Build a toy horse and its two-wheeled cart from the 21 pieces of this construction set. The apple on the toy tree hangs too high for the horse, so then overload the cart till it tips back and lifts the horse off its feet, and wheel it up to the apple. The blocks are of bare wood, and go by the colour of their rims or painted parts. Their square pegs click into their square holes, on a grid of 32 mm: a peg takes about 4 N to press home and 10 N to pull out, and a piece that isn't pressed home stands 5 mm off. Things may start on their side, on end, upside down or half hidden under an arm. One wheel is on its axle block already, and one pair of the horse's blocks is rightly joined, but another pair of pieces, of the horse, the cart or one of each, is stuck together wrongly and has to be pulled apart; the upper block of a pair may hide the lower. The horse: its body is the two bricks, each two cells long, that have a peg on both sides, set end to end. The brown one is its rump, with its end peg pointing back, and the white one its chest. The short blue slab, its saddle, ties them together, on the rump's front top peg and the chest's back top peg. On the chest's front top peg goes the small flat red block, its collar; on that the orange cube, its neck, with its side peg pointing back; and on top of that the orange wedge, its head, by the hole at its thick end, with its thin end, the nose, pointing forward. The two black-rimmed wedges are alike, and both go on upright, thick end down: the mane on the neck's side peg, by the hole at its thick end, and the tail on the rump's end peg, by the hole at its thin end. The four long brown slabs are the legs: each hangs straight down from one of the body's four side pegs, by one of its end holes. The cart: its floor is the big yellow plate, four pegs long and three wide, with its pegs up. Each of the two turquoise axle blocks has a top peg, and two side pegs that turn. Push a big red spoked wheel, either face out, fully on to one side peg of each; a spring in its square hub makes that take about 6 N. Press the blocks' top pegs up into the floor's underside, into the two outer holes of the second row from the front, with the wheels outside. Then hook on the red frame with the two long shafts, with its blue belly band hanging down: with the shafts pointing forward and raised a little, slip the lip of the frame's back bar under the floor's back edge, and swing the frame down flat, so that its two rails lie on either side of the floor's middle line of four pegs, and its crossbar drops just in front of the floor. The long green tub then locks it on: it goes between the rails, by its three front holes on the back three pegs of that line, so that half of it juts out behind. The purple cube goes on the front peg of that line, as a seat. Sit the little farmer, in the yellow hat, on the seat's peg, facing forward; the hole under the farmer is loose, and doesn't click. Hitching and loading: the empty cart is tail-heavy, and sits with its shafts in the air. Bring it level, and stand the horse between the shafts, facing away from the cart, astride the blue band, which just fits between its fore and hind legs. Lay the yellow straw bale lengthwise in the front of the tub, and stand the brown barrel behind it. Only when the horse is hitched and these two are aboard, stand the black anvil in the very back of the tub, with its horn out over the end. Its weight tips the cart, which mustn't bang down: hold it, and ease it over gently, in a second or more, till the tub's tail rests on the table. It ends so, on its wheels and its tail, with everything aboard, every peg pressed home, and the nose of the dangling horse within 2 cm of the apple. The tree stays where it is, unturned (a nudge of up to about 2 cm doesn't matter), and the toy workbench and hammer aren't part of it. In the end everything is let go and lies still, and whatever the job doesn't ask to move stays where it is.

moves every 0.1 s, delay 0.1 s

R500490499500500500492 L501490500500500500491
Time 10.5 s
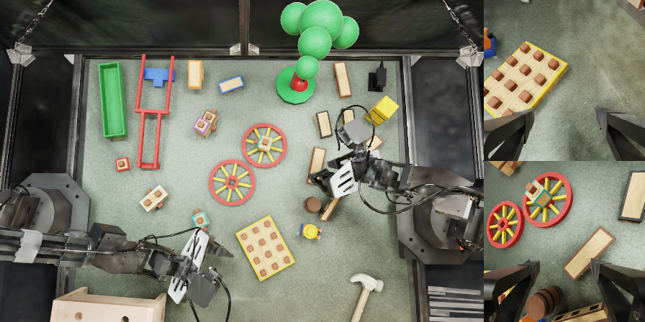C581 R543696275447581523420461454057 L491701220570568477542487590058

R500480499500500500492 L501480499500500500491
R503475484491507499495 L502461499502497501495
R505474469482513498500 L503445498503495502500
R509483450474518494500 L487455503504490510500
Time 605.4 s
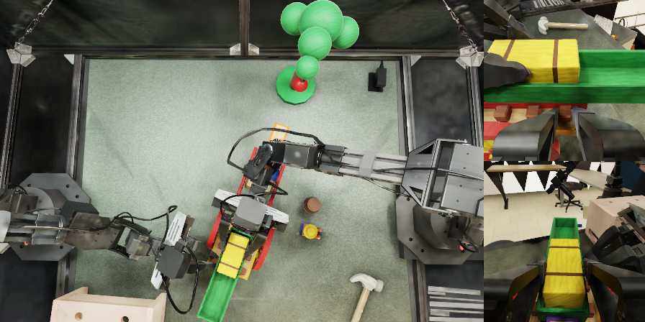C581 R495678230466530411593501465041 L485691225582548470535499594011

hold
hold
R500501500500500500518
R500500500500500500518
R500501500500500500516
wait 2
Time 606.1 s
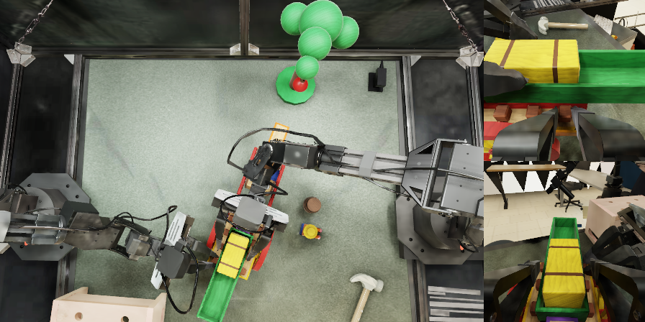C581 R495678230466530411593501464057 L485691225582548470535499594011

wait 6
R500492500
R500483500
R504472498502498500500
R507461497504497501500
R528459491513490500500
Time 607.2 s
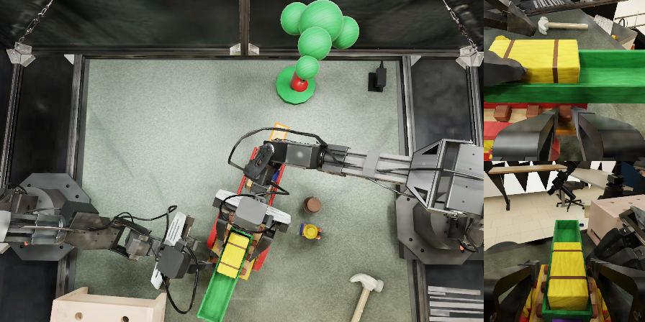C581 R497673229468532411594498465057 L485691225582548470535499594011

R548463487522483498500
R562479490532480495500
R569497497538481492500
R564513513541485493500
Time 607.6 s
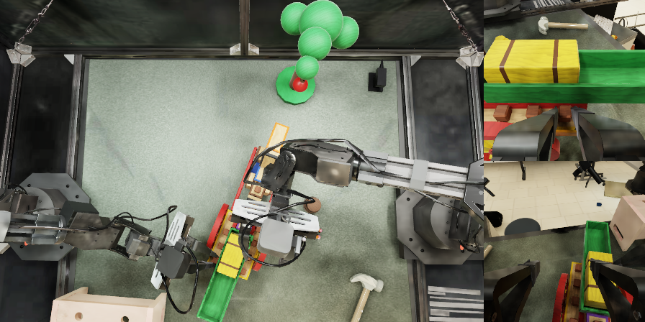C581 R516666227488561422599499484057 L485691225582548470535499594011

R559521525543487495500
R549527537543489498500
R541529543544489501500
R530533549543486504500
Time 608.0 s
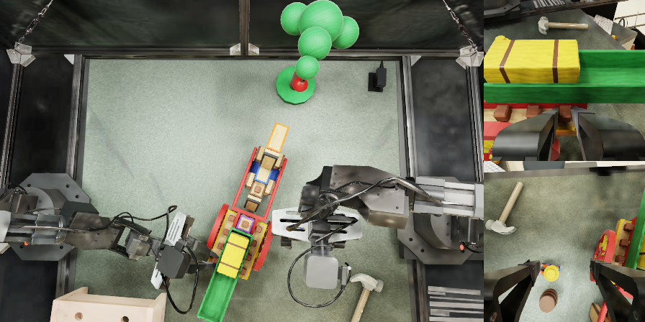C581 R535675238500592462600498497057 L485691225582548470535499594011

R523535550542483506500
R514539544536480507500
R508542537531478506500
R502539523519484504500
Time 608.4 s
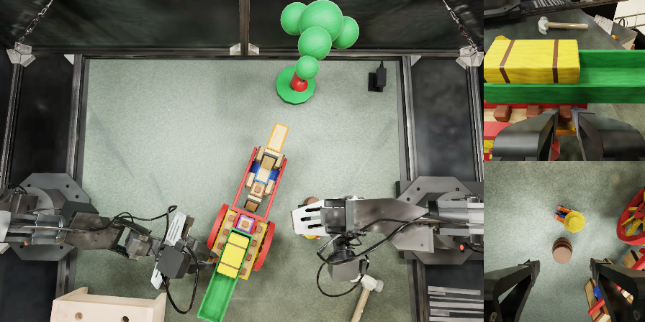C581 R542688254498600505598501518057 L485691225582548470535499594011

R499534510510490502500
R498522503504496501500
R498511499502497500500
R498504499
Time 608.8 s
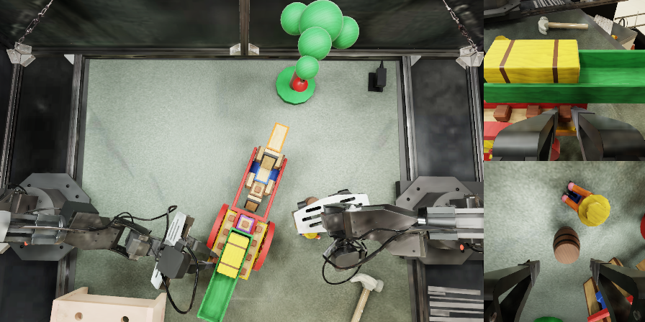C581 R542696257495599513597502525057 L485691225582548470535499594011

R499503498
R499502499
R499502499
R499502499
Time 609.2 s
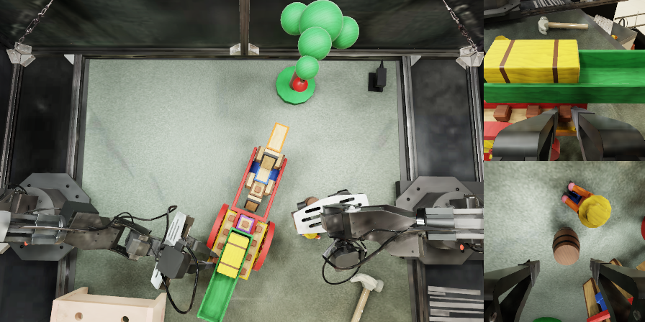C581 R542697257495599513597501526057 L485691225582548470535499594011

hold
hold
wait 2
R500503500500497500500
R499505499500494500500
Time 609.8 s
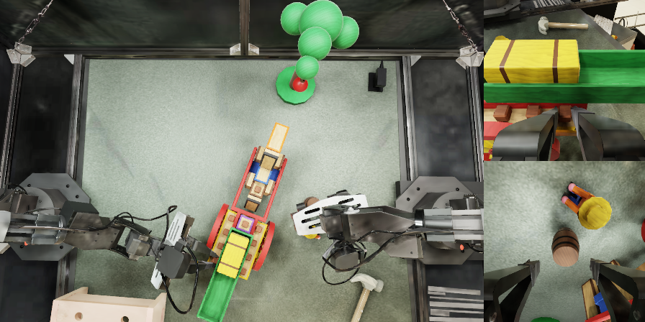C581 R542697256495599513596501527057 L485691225582548470535499594011

R500509499500495500500
R501511500
R500509501
R500508501
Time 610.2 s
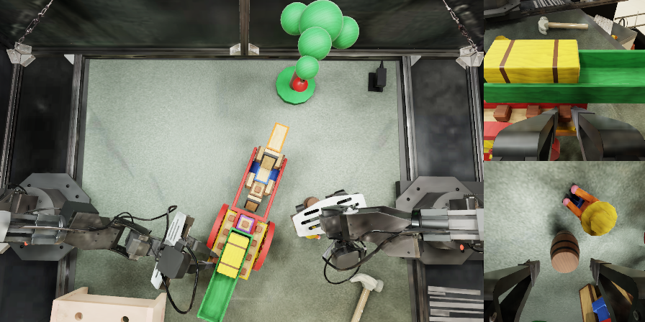C581 R542700256495599513595501531057 L485691225582548470535499594011

R500508500
R501508501
R501507501
R501506501
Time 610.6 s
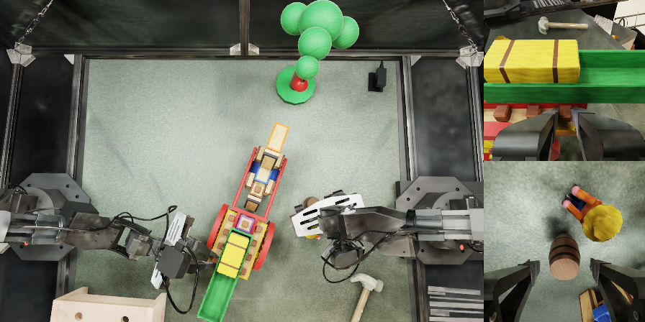C581 R542703256494599513595501532057 L485691225582548470535499594011

R501506501
R500503501
R501502501
hold
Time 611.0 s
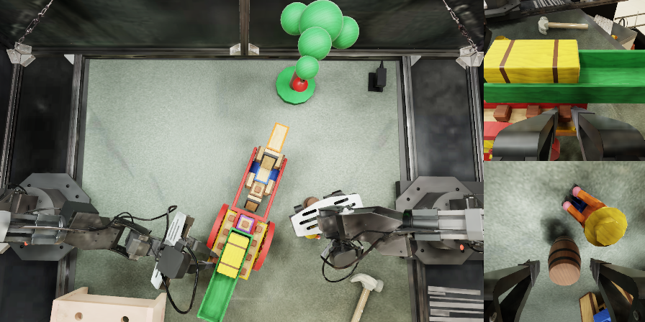C581 R542705256494599513595501532057 L485691225582548470535499594011

hold
R501500501500500500460
R500500501500500500460
R501500501500501500460
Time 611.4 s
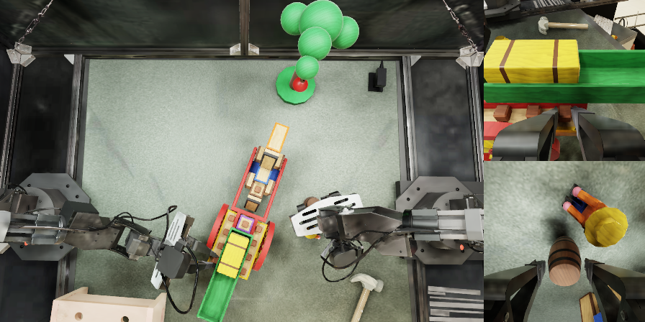C581 R542705256495599513595501532040 L485691225582548470535499594011

R500499501500500500461
R501500501500500500461
R500500501500500500461
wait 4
R500491500
R500482500
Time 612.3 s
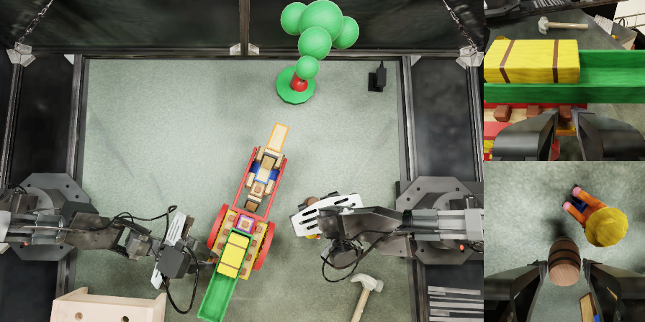C581 R542705256495599513595500532040 L485691225582548470535499594011

R496465505500501501490
R488451510501502503490
R479437515501505503490
R473428517500507502490
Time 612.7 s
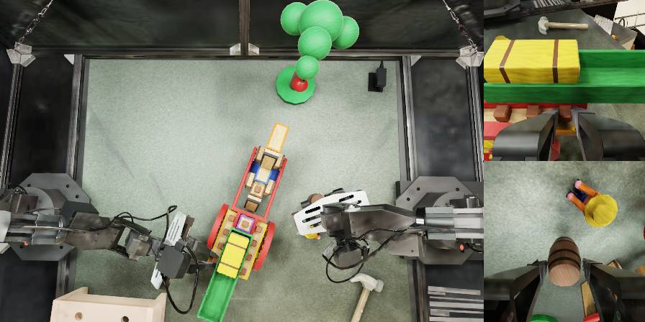C581 R541691259496599514595499530040 L485691225582548470535499594011

R468425513500510502490
R465426508499512502490
R464434500499512501490
R463440495498512501490
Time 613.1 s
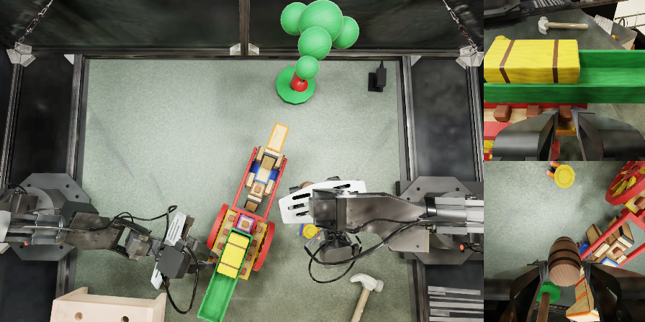C581 R531668262498599514598499517040 L485691225582548470535499594011

R462447490498512502490
R462451485499511502490
R462457478499510503490
R463460473499510503490
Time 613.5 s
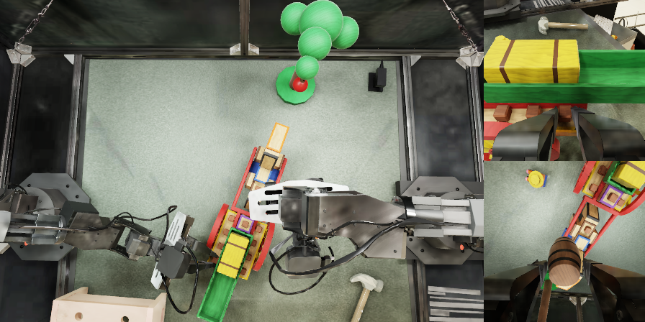C581 R519652260501599513600499502040 L485691225582548470535499594011

R465466468499510503490
R466471465499510504490
R467479460499509504490
R469483457499509505490
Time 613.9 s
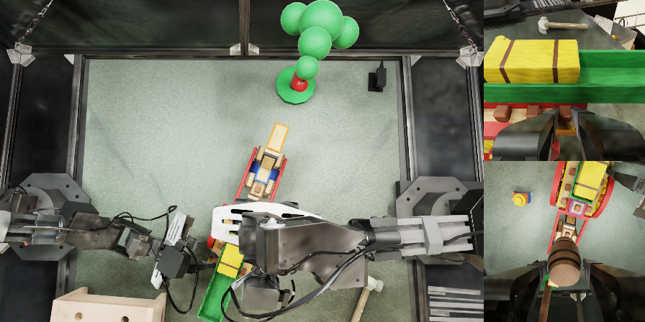C581 R506645249501599513599500487040 L485691225582548470535499594011

R471492452499509505490
R474497449499510505490
R477509443499510504490
R479518440499510504490
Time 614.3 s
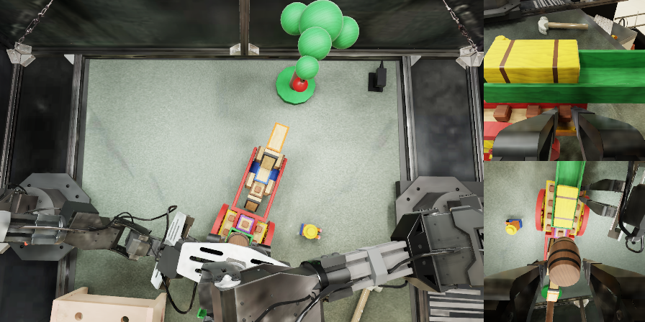C581 R496647233501599513596502473040 L485691225582548470535499594011

R483530444500508502490
R488538449500506500490
R492534465500504499490
R494527480500502499490
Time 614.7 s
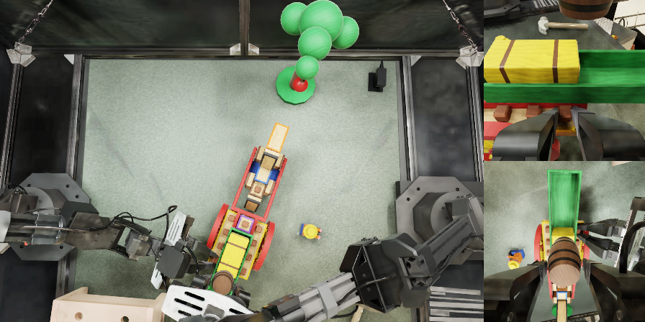C581 R491663217505599514593500464040 L485691225582548470535499594011

R497509491
R498497495
R499488495499500504490
R499487496499500504490
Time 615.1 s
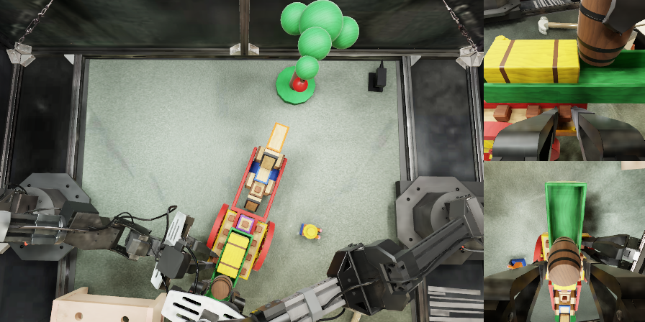C581 R490668216508599515593498463040 L485691225582548470535499594011

R499487495499500504490
R499487495499500504490
R500490496
R501492497
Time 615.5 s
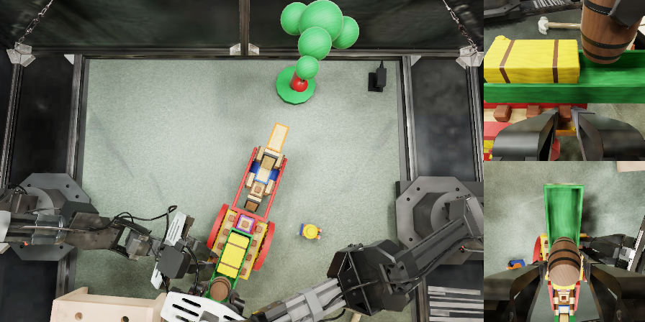C581 R490667215506599515593500463040 L485691225582548470535499594011

R501493499
R500493500
R501494501
R500496501
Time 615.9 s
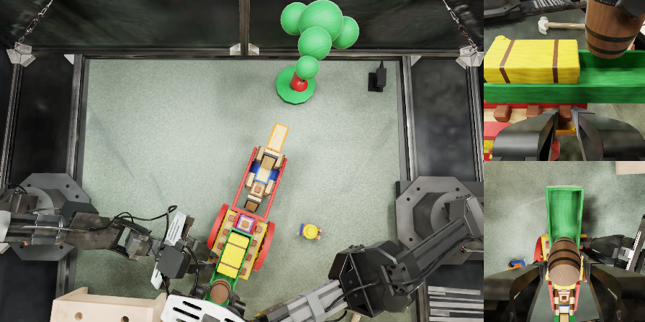C581 R490666214504599514593501463040 L485691225582548470535499594011

hold
hold
hold
hold
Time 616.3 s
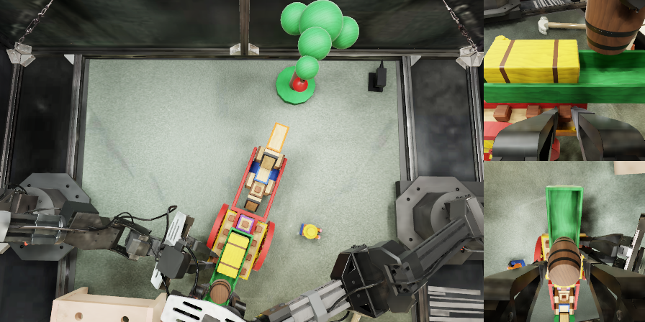C581 R490665214504599514593501463040 L485691225582548470535499594011

hold
hold
R500503501
R500506500499501499490
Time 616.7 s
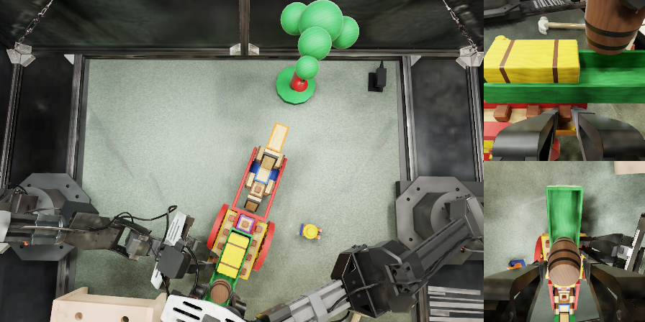C581 R490666214505599515593501463040 L485691225582548470535499594011

R500507500499502499490
R500509501
R500508502499502499490
R500506502
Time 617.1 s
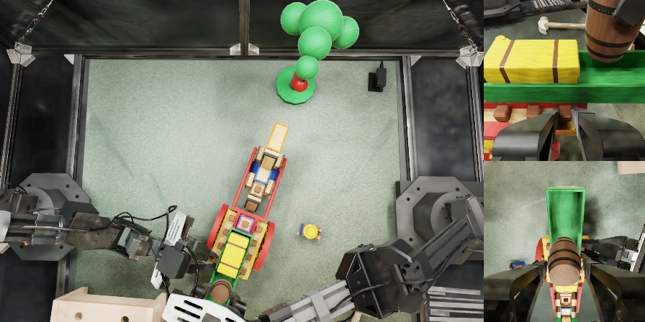C581 R490668214506599514593500462040 L485691225582548470535499594011

R499506503
R499505502
R499505502
R499503503
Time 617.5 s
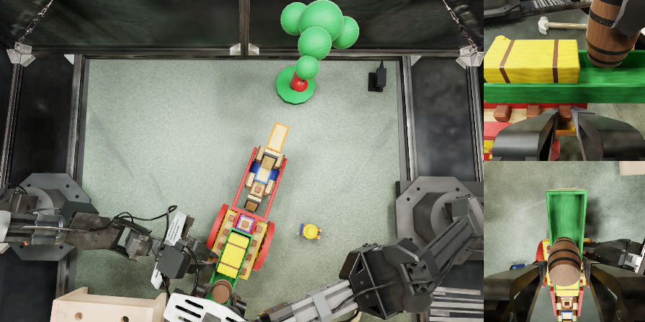C581 R490670213506599513592499462040 L485691225582548470535499594011

R499501503
R499500503
R499500503
R499500503
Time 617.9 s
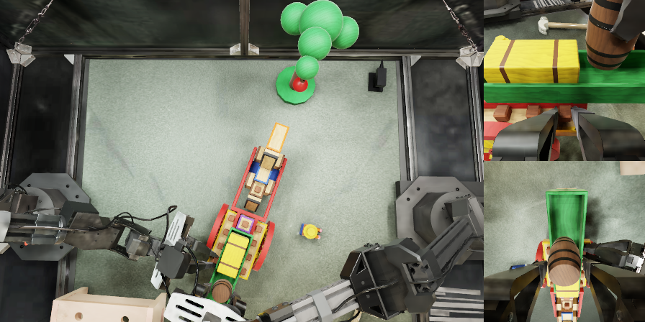C581 R490670213506599513592499462040 L485691225582548470535499594011

R499500503
R499500503
R499501503
hold
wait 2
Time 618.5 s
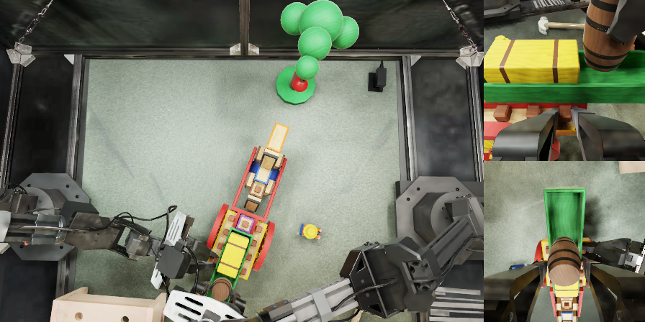C581 R490670214506599513592499461040 L485691225582548470535499594011

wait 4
R500503500
R500506500
R500505500
R501505500
R501506500
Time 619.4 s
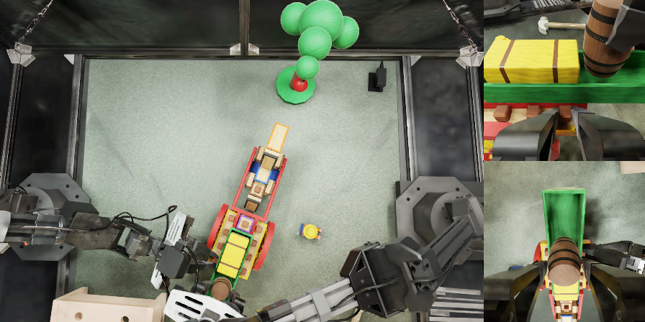C581 R490673214506599513592499461040 L485691225582548470535499594011

R501505500
R501505501
R501505501
R501505500
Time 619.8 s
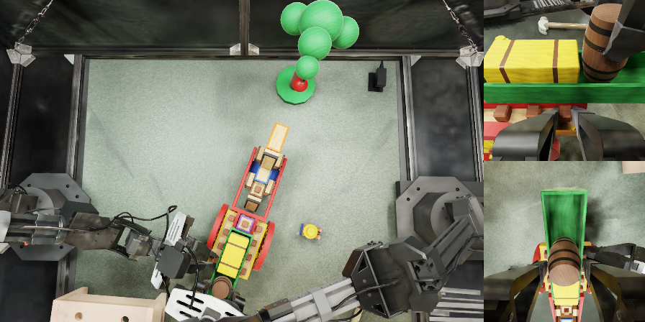C581 R490675214506599513592499461040 L485691225582548470535499594011

R501505500
R501506500
R501504500
R501504500
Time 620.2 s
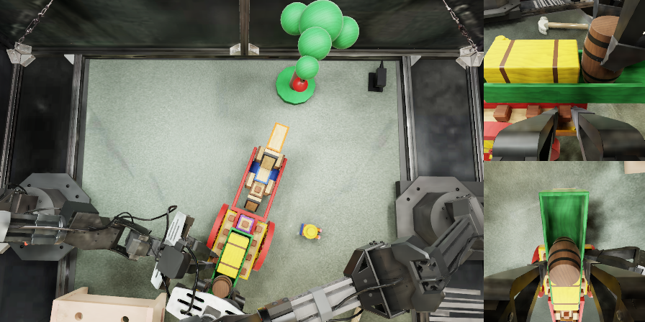C581 R490677214506599513592499461040 L485691225582548470535499594011

R501503501
R501502501
R501503501
R501505501
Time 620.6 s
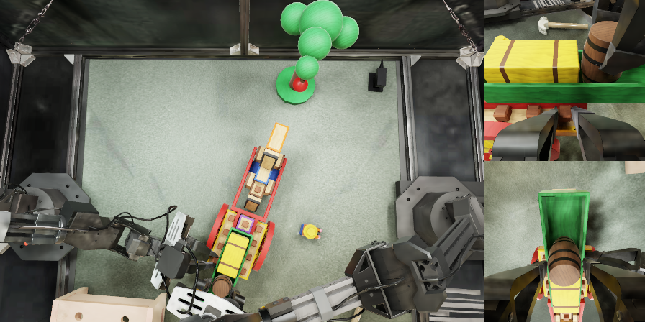C581 R490678214506599513592500461040 L485691225582548470535499594011

R501505501
R501506501
R501505501
R501506501
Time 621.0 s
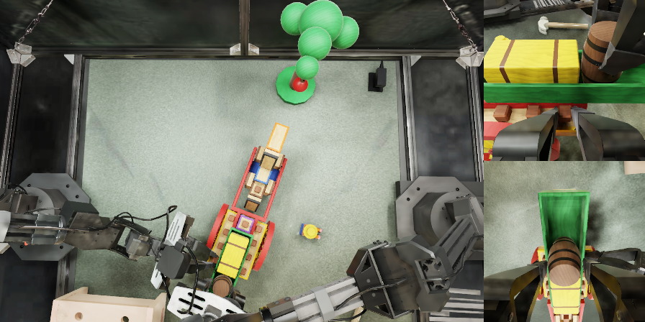C581 R490678214505599513592500461040 L485691225582548470535499594011

R501505501
R501505500
R500500500500500500490
R500500500
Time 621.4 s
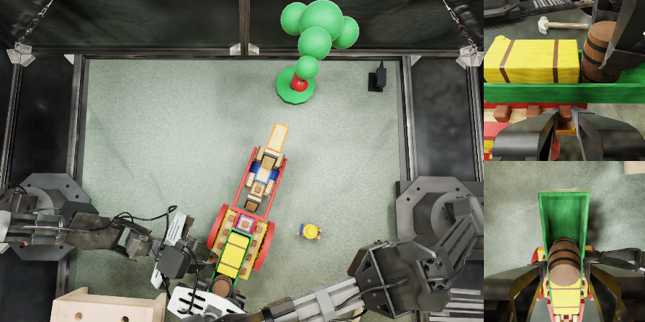C581 R490678214505599512592500461040 L485691225582548470535499594011

hold
hold
R500500500500500500515
R500500500500500500515
R500500500500500500512
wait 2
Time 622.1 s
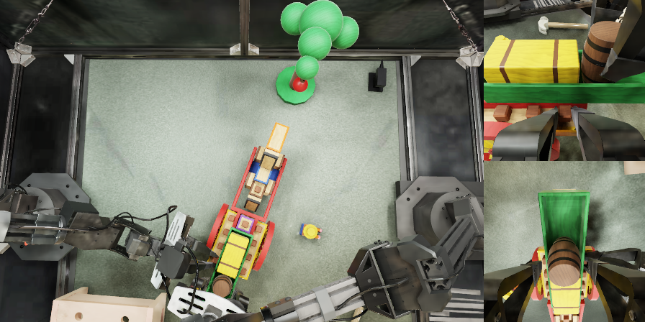C581 R490678214505599512592500461053 L485691225582548470535499594011

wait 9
R500492500
R500485500
R500477500
R499475500
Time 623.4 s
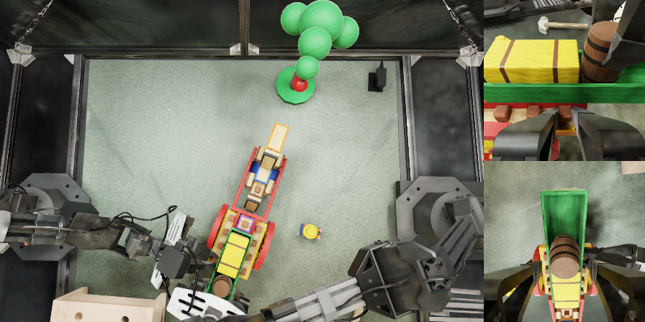C581 R490673214504599512592501461053 L485691225582548470535499594011

R502474503501496501500
R504472506501492503500
R506474510502487504500
R510475512503484505500
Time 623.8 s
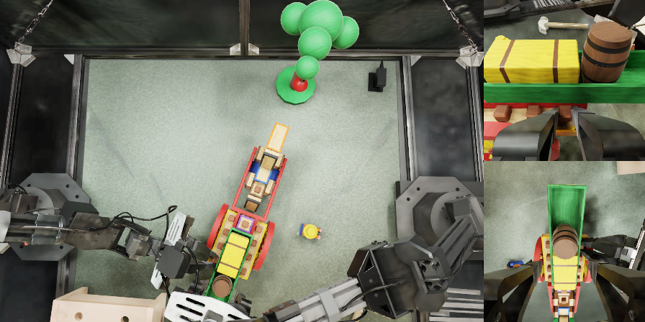C581 R491665216502599513595502469053 L485691225582548470535499594011

R513482514504483505500
R515489515504482505500
R518494515504481505500
R520497516504480504500
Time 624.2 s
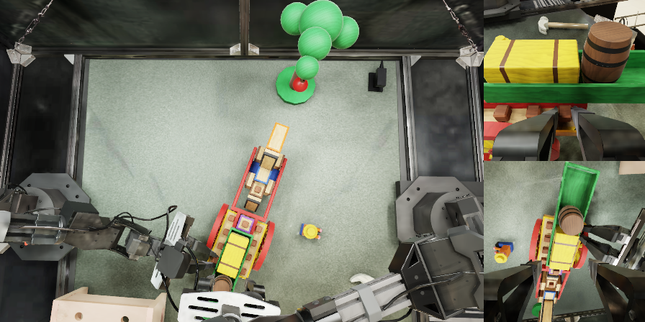C581 R496660222493598517599509490053 L485691225582548470535499594011

R523501515505479504500
R524505516505478503500
R526509517506477503500
R528513516506476502500
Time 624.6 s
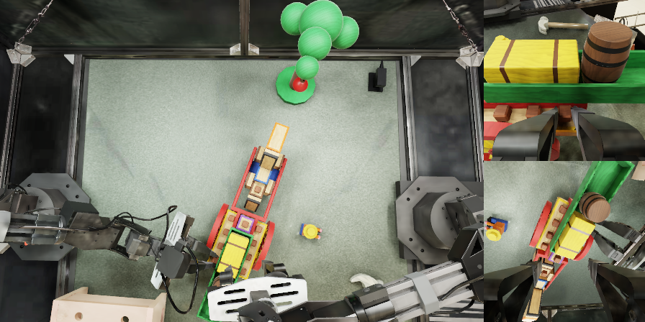C581 R505661228484597519598513517053 L485691225582548470535499594011

R529516517507475503500
R531518516507474503500
R532522516508472502500
R533525515508471502500
